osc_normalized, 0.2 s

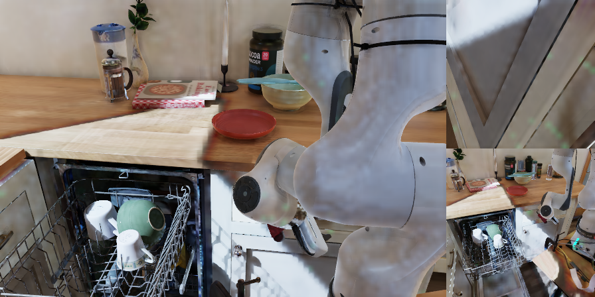R 346 -100 -138, 38 -70 -60, 89 11 44, 82. Camera -340 290 459, 87 -17 -46, -19 -98 0

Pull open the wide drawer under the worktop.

[-0.001, 0.003, 0.003, -0.002, -0.007, -0.004, -1.00]
